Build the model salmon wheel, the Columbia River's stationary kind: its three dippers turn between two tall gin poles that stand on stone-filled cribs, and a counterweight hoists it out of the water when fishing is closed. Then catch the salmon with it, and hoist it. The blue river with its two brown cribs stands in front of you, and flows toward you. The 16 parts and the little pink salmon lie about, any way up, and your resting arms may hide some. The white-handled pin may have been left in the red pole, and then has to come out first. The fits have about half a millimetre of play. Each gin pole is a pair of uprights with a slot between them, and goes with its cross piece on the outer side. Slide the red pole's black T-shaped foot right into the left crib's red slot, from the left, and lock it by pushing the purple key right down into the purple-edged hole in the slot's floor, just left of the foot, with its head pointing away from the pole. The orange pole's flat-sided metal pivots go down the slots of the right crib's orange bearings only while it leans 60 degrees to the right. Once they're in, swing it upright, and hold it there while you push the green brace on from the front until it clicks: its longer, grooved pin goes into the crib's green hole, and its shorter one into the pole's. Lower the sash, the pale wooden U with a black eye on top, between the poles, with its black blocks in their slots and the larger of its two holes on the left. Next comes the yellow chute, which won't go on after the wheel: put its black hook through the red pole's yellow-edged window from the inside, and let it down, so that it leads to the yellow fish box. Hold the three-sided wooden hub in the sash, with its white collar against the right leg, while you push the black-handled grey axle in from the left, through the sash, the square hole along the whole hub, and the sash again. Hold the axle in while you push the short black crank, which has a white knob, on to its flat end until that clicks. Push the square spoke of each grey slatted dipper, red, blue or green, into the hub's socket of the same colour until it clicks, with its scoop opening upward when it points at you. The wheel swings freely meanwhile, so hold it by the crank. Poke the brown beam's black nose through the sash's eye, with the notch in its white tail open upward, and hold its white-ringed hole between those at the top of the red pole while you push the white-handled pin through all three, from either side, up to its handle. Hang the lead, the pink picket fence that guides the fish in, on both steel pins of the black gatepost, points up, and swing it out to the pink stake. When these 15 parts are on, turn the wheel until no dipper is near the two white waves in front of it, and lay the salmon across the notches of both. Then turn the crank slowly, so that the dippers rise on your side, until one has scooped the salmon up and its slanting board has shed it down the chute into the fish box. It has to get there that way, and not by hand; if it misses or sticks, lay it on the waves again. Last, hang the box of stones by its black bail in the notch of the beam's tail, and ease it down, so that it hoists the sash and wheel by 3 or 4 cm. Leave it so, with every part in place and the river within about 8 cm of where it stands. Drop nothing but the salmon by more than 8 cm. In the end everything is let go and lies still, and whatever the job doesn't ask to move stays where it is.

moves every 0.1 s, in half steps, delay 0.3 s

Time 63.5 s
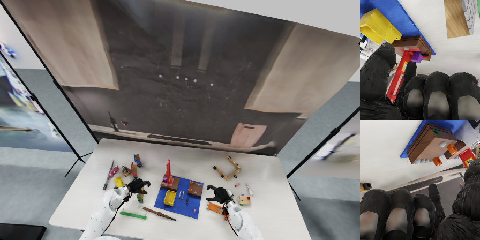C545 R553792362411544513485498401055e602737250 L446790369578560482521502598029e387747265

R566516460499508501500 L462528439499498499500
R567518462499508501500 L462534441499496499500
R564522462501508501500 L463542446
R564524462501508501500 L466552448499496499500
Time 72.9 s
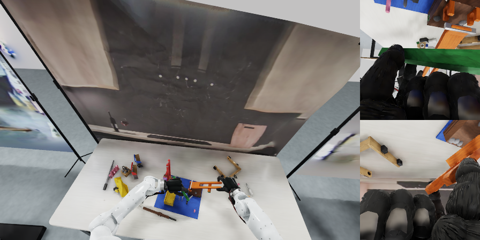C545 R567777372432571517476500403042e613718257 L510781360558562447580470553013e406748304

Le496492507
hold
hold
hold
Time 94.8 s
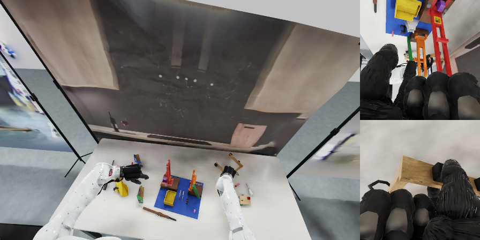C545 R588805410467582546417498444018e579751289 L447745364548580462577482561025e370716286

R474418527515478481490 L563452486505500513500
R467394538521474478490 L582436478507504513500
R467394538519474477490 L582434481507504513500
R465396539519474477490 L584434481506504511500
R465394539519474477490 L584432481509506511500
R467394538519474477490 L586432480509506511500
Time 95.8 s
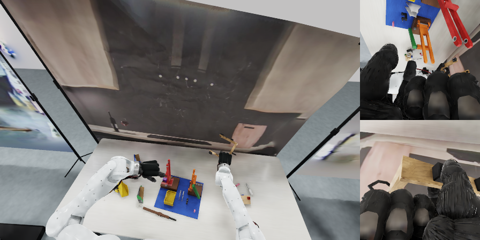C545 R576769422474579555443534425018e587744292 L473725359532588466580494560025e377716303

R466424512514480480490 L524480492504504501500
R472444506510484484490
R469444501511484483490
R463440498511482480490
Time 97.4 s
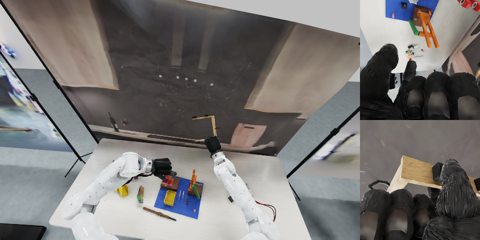C545 R549722423485572567515569429018e598729297 L486715356526591468582497558025e386714316

R453456469509480470490
R457462467509480470490
R458470463508480469490
R461474460509480467490
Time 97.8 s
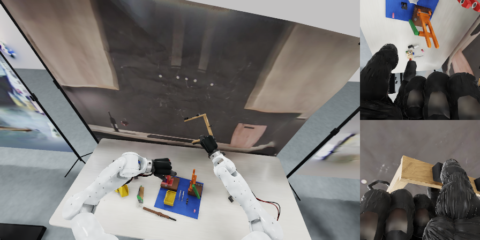C545 R542715419488571570534569436018e600725297 L486715356526591468582497558025e386714316

R462478458509480467490
R465480458506482467490
R469486457505484466490
R471486455506484467490
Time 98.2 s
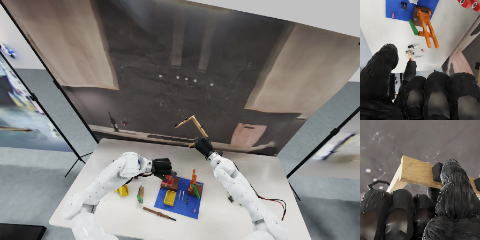C545 R534710411494569573558561446018e603720296 L486715356526591468582497558025e386714316

R475494454505484466490
R481496454505484466490
R485500452503486465490
R489504454503488465490
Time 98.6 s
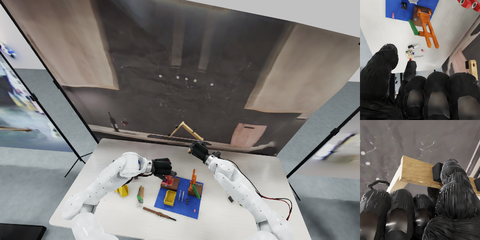C545 R528708402502566575577547456018e605715295 L486715356526591468582497558025e386714316

R492508456504490467490
R495508462504492473490
R496506469502492477490
R498504482501496487490
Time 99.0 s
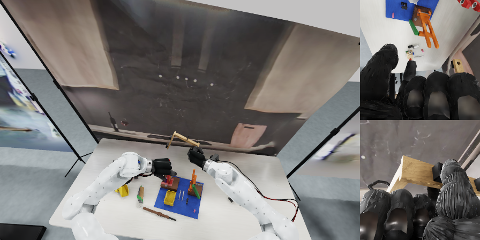C545 R525709393512563577590526465018e608711293 L486715356526591468582497558025e386714316

R498502487501496490490
R498504484500496489490
R498504484500496489490
R500502486501498490490
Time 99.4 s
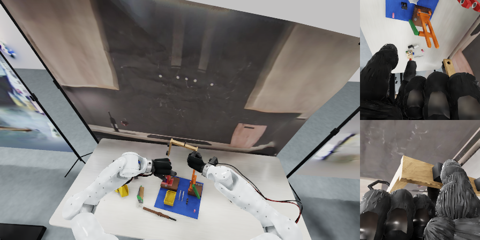C545 R524710388517560578594514469018e609709292 L486715356526591468582497558025e386714316

R500502486501498490490
R497502486500496489490
R498502490500496492490
R498500496
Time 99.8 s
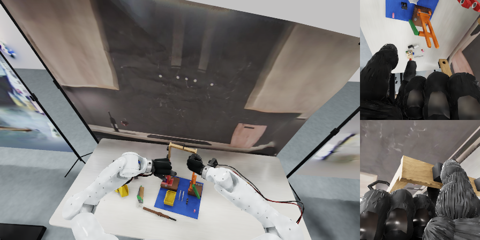C545 R524711385519558579596507471018e609708291 L486715356526591468582497558025e386714316

hold
hold
hold
R499504499
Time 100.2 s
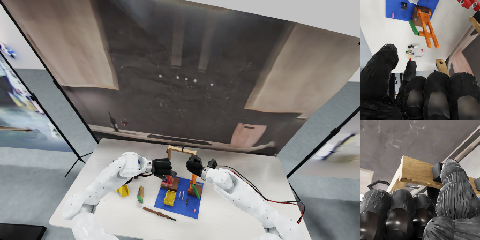C545 R524712383521557579596503473018e610707291 L486715356526591468582497558025e386714316

R497510497
R497512497501502499490
R499514499
R496516499
R497514500
R499514499
R499516499
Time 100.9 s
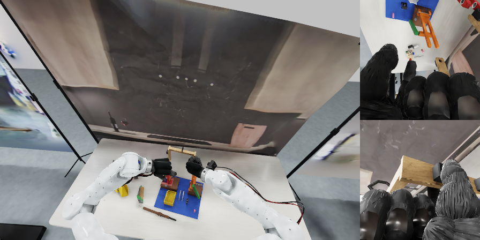C545 R523714383522556580596502472018e610708291 L486715356526591468582497558025e386714316

R499516499
R500514500
R500514500
R500514500
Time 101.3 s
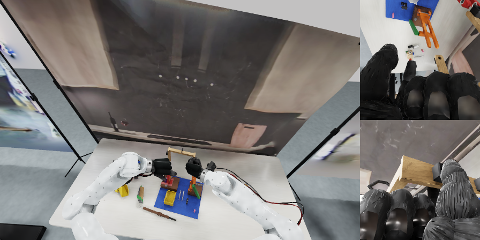C545 R523717383522556580596502472018e610708290 L486715356526591468582497558025e386714316

R500516500
R500516500
R500516500
R500514500
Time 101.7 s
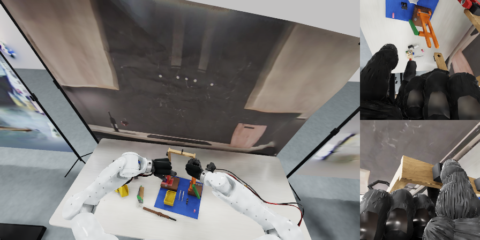C545 R523719383522556580596502472018e610709290 L486715356526591468582497558025e386714316

R500516500
R501514499
R501516499
R500516500
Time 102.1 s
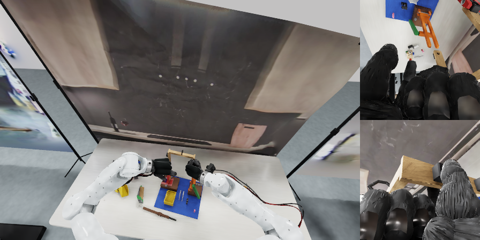C545 R523721383522556580596502472018e610709289 L486715356526591468582497558025e386714316

R499514499
R499514499
R500516500
R500516500
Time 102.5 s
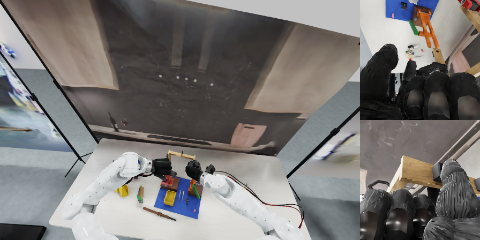C545 R523724383522556580596502472018e610710289 L486715356526591468582497558025e386714316

R500514500
R501516501
R501514501
R503516500
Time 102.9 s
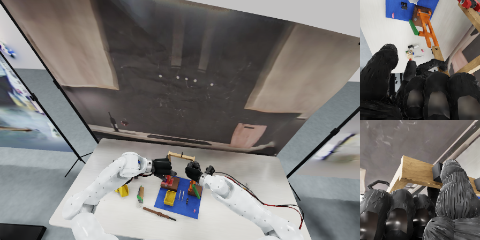C545 R523726383522556580596502473018e610711288 L486715356526591468582497558025e386714316

R500516500
R500516500
R500514500
R501514501
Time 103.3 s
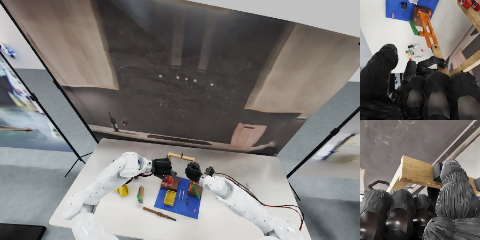C545 R523729383522556580596502473018e610711288 L486715356526591468582497558025e386714316

R501514501
R501510501
R500504500
hold
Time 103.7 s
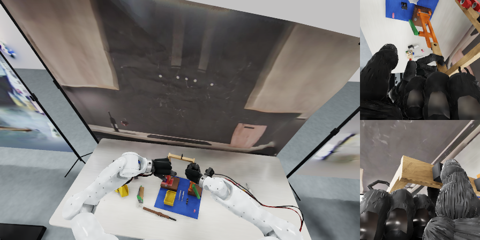C545 R523731383522556580596502473018e610712288 L486715356526591468582497558025e386714316

hold
R501508501
R501514501
R503516500
R501516499
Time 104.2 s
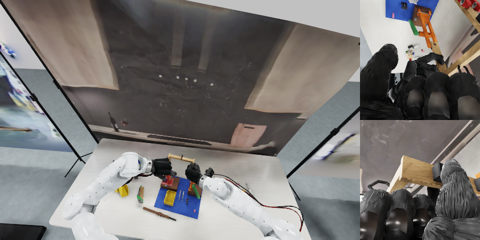C545 R523732383522556580596502472018e610712287 L486715356526591468582497558025e386714316

R501516501
R501516501
R500516500
R499516499
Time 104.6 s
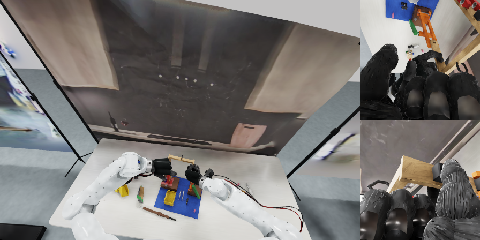C545 R523734383522556580596502472018e610712287 L486715356526591468582497558025e386714316

R500514500
R500514500
R500516500
R500516500
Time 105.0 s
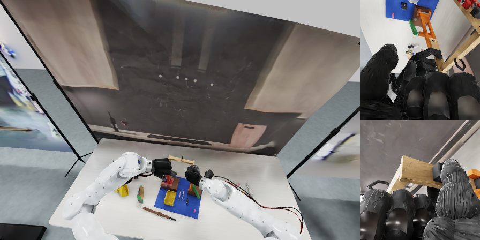C545 R523737383522556580596502472018e610713287 L486715356526591468582497558025e386714316

R499516501
R499516501
R499516499
R499516499
